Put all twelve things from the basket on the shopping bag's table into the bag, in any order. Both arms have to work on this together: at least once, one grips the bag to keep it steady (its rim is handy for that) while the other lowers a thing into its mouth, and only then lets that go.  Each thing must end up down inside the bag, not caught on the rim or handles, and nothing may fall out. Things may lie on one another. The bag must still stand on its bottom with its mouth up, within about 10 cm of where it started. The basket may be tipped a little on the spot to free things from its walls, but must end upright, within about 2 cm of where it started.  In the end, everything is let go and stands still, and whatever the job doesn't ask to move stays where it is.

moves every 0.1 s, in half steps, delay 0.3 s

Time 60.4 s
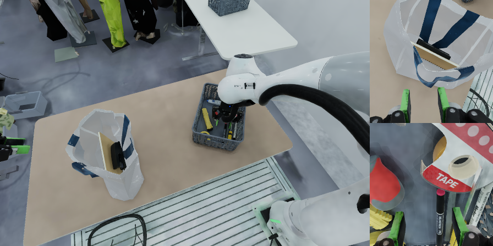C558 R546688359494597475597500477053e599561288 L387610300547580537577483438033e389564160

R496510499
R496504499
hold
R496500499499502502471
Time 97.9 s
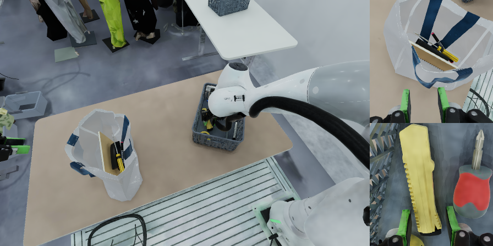C558 R529690364481598494597520515039e594561285 L387610300547580537577483438033e389564160

R498500499498498499461
R498500499498498499461
R497500501498500499463
R499502502500500500469
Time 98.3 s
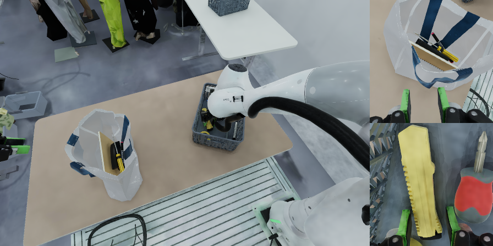C558 R528690364481598494597520515037e594561286 L387610300547580537577483438033e389564160

R500502500500500500469
R500502500500500500469
hold
hold
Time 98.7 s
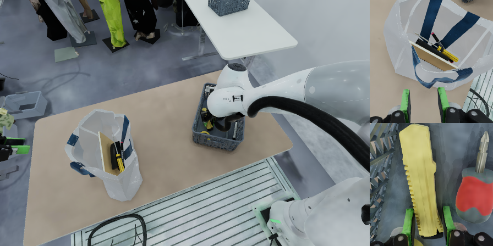C558 R528690364481598493597520515030e595561285 L387610300547580537577483438033e389564160

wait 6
R504470501
R506438502
R510394502
R513378499
R501382492
R486388486
R462396472504496495490
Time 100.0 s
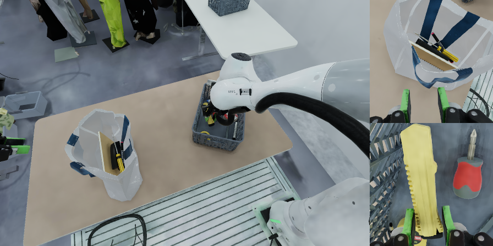C558 R529673365480598494597520515030e599558280 L387610300547580537577483438033e389564160

R450404465509494495490
R436418455509494495490
R435424457509494495490
R434426456509496495490
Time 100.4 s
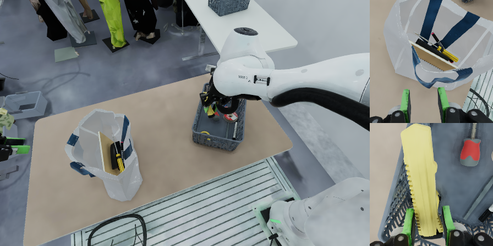C558 R522652360482598496597518518030e602556272 L387610300547580537577483438033e389564160

R430424455508496497490
R441438459506496496490
R451454467506498496490
R454464471506498496490
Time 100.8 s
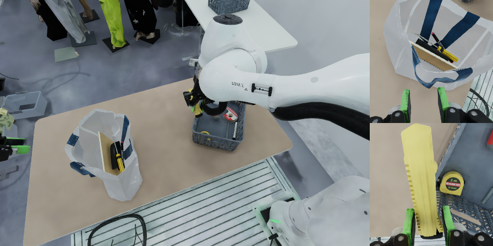C558 R506638350484599501596515524030e601556269 L387610300547580537577483438033e389564160

R471474482
R470474479503498497490
R460474475503498497490
R442468462506498496490
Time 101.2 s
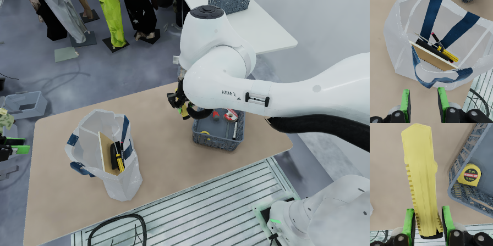C558 R496630344486599505596513526030e599556269 L387610300547580537577483438033e389564160

R467476476
R469482481503498497490
R457484474
R438478460505498498490
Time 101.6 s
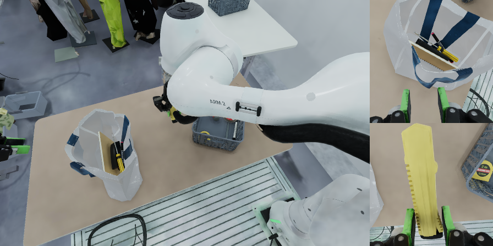C558 R486626338487599507595510528030e595557270 L387610300547580537577483438033e389564160

R466482478
R471486482503500497490
R458490475503498497490
R438490460505498498490
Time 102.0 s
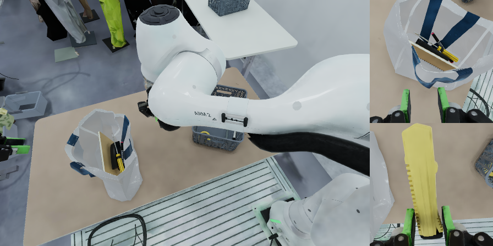C558 R477625333487599508595510530030e591558272 L387610300547580537577483438033e389564160

R462490476
R469488481503500497490
R458490475505498498490
R438492460505498498490
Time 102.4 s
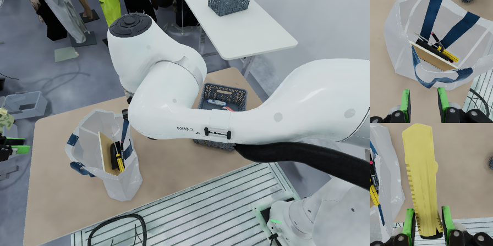C558 R466624326488599511595508532030e584561275 L387610300547580537577483438033e389564160

R465492480
R469488485503500499490
R458488475505500498490
R439492458505498498490
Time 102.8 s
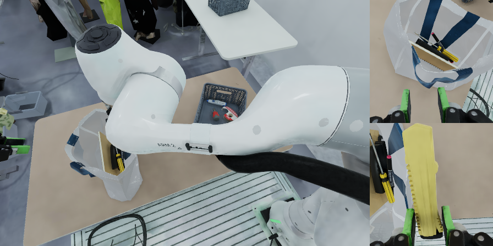C558 R456625320489599512594506533030e577565277 L387610300547580537577483438033e389564160

R460492475
R467494485503500497490
R460498475
R438506460505498498490
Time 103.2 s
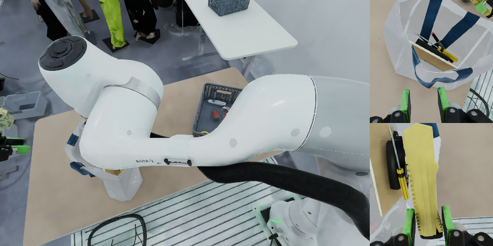C558 R446625314489598514594505535030e568570278 L387610300547580537577483438033e389564160

R466500482
R491516496494500498490
R500540496485500494490
R487564488479500494490
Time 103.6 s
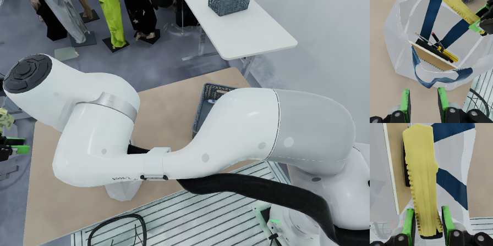C558 R436628308490598516593503537030e559577279 L387610300547580537577483438033e389564160

R488534493488500497490
R498524495490500498490
R504534491486500497490
R499562491483500493490
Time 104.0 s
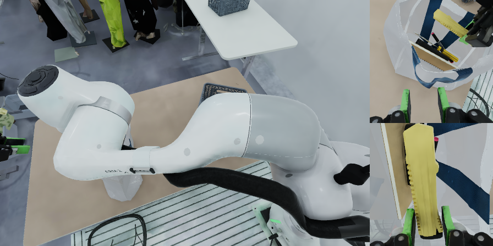C558 R434640307494600505593504536030e555582281 L387610300547580537577483438033e389564160

R494542500488500497490
R498520495492500499490
R502512494492500499490
R503524497491498496490
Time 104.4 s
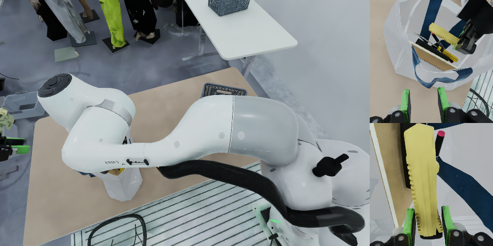C558 R433651305497600495593504536029e552586284 L387610300547580537577483438033e389564160

R498520499493498497490
R499508497
R501500498496500499490
R501502496
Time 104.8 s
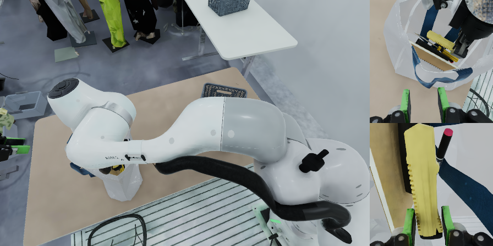C558 R433656304499599489593505536029e550589286 L387610300547580537577483438033e389564160

R500504500496500500490
R503504499
R502504501496500499490
hold
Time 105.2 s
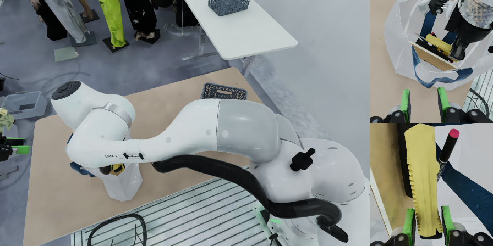C558 R433660303500599486593505536029e549592287 L387610300547580537577483438033e389564160

R500490500
R503486499
R504488500
R504490500
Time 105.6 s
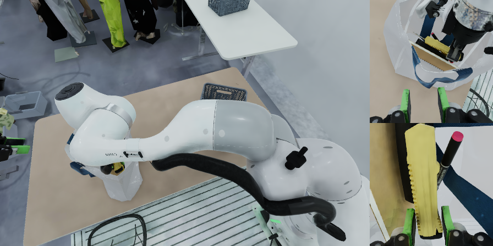C558 R432662304500599484593506536029e548593287 L387610300547580537577483438033e389564160

R504490501
R504492501
R502496501
hold
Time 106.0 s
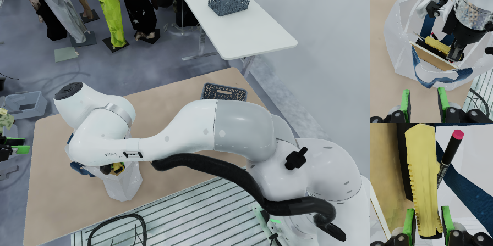C558 R433661303500599484593506536029e548593287 L387610300547580537577483438033e389564160

hold
R500498500500500500514
R500500500500500500509
R500500500500500500509
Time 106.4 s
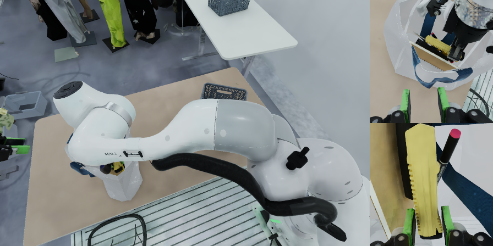C558 R433660303500599485593505536029e548593287 L387610300547580537577483438033e389564160

hold
hold
hold
hold
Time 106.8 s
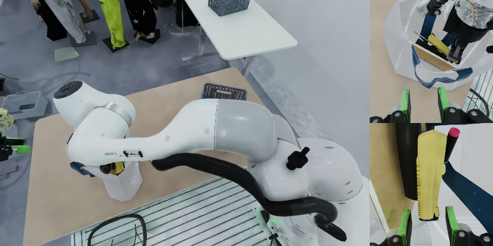C558 R433660303500599485593505536038e548593287 L387610300547580537577483438033e389564160

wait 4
R504452506511500504500
R508404512525502508500
R515374510531502508500
R516388509529502507500
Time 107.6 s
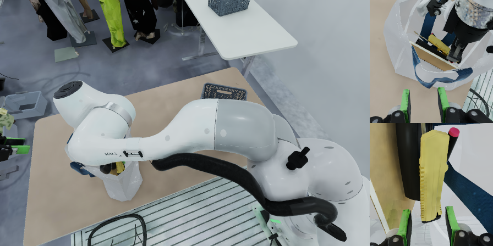C558 R433658304499599487593505536038e550590285 L387610300547580537577483438033e389564160

R517408522527502507500
R528406526529502507500
R548440526514506503506
R560482526500510500506
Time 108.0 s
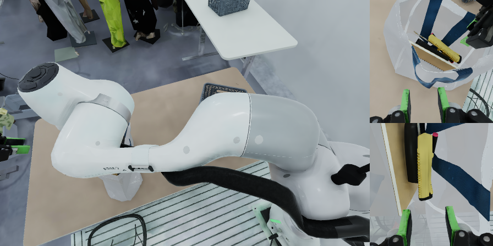C558 R435635307493600507593504536038e556580280 L387610300547580537577483438033e389564160

R562506538492510499505
R540500523496506500500
R544494513497504501505
R550502520496506500505
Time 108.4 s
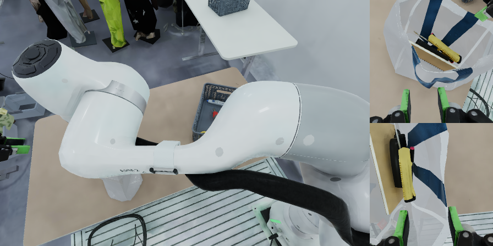C558 R447625314493599514595502530045e567570277 L387610300547580537577483438033e389564160

R565504532494510500505
R541500521496506500500
R538502513497504501506
R548504521496506500505
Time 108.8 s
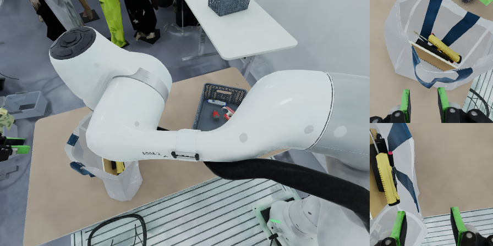C558 R459624319494599512597503524050e575565276 L387610300547580537577483438033e389564160

R566500533496510500505
R544498520497506501500
R542502515497504501506
R551504523496508500506
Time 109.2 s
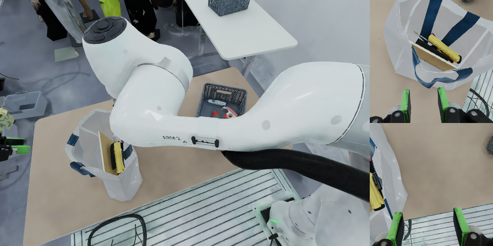C558 R469623324495599510598503518055e582562275 L387610300547580537577483438033e389564160

R566500535494510500505
R542500519
R540502514496504499505
R551504523496508500505
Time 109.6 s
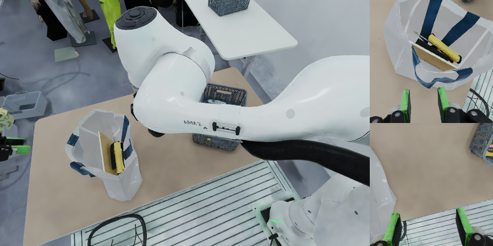C558 R480623329496600507599503512061e589559272 L387610300547580537577483438033e389564160

R569500532496510500500
R541500516
R534508512496504500506
R545514522494508500506
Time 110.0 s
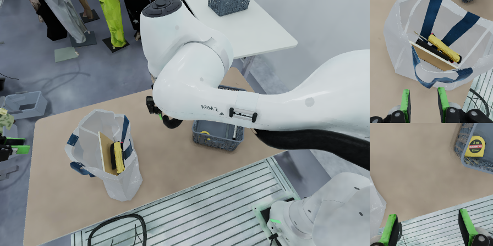C558 R492624335498600505600502507066e594557271 L387610300547580537577483438033e389564160

R568514536494510500500
R545506518497506501500
R538514513498506499500
R546524520496508499500
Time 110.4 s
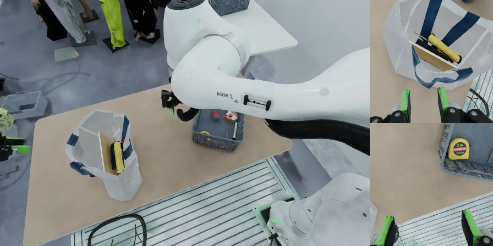C558 R502626340499600501600501501073e598556269 L387610300547580537577483438033e389564160

R560530533496508500500
R536516519
R532520513497504501500
R538532518496508500500
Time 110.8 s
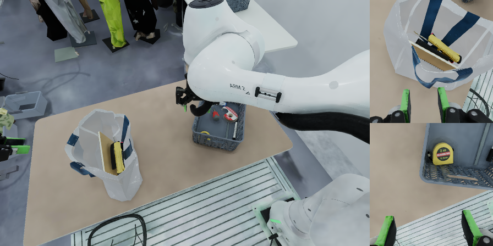C558 R512630344500600499600500495073e602556267 L387610300547580537577483438033e389564160

R555544529496510500500
R534528518
R527528509498504499500
R533540515496506499500
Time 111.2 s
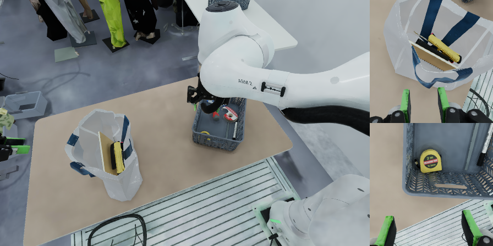C558 R521636349500600496599500490073e604555267 L387610300547580537577483438033e389564160

R548554526496508500500
R529536520
R523534512497504501500
R531542515498506499500
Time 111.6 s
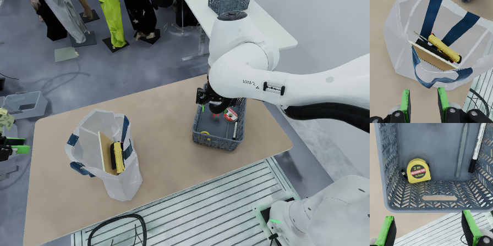C558 R530644352501600494599498485073e605555267 L387610300547580537577483438033e389564160

R540554523496508500500
R527538519
R516526513497504501500
R518524509
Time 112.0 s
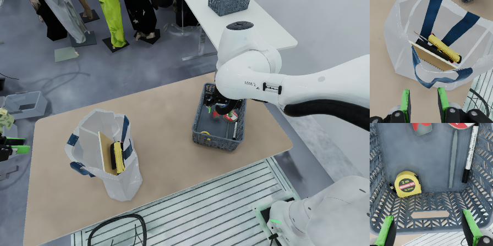C558 R537653355501600492598498480073e606555269 L387610300547580537577483438033e389564160

R519528512500504500500
R513524510
R510516508498502499500
R510514508
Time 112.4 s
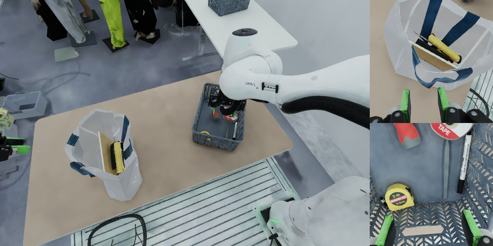C558 R541659357500600490597497478073e605556270 L387610300547580537577483438033e389564160

R509512510
R506510507500502500500
R507510505
R508512507
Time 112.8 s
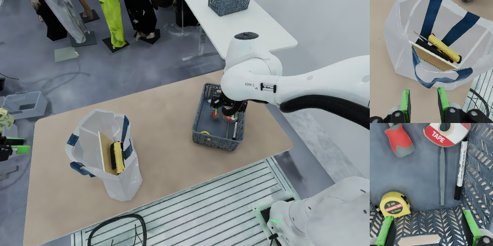C558 R543662358501599489597496477073e605556272 L387610300547580537577483438033e389564160

R504510506
R500504504
hold
hold
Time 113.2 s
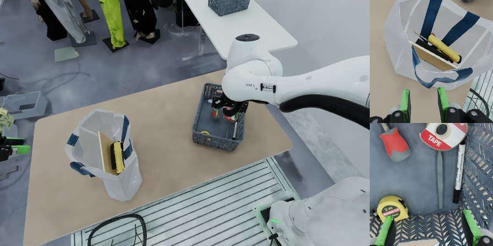C558 R545663359501599489597496476073e605556272 L387610300547580537577483438033e389564160

hold
R500530500499502502500
R501560498
R501582498
R497548501
R496540499
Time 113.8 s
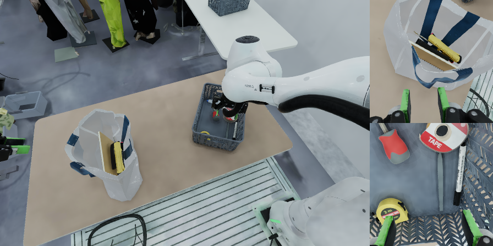C558 R545669358500599489597497475073e604556273 L387610300547580537577483438033e389564160

R500548496
R500564496
R498554499
R496534499500502500500
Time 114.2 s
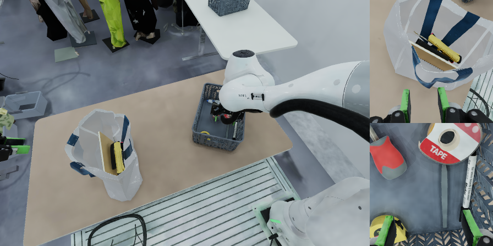C558 R545680358500599489597497475073e601557277 L387610300547580537577483438033e389564160

R499528497
R498524499
R497520501
R498516499
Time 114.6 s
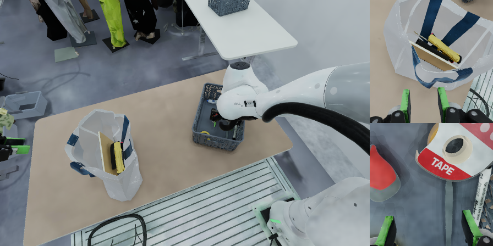C558 R546689357501599489597496474073e598559281 L387610300547580537577483438033e389564160

R498516499
R498510499
R497504501
hold
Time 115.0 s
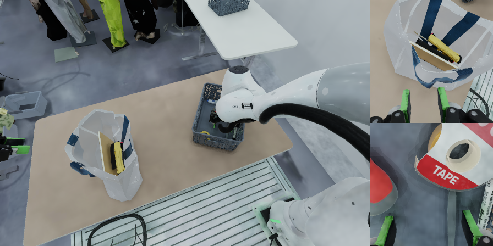C558 R546693357501599489596496474073e597559283 L387610300547580537577483438033e389564160

R497498501501500503491
R497496501501500503491
R500492500500500500483
R502490501500500500490
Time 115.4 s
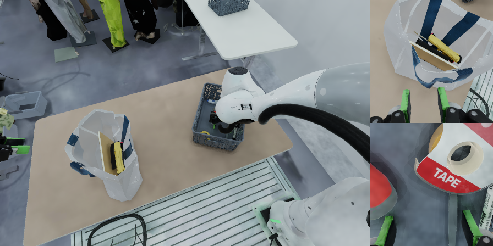C558 R545693357500599489596497474071e597560283 L387610300547580537577483438033e389564160

R502492501500500500479
R502494501500502500488
R503496499498500499475
R500496500500500500484
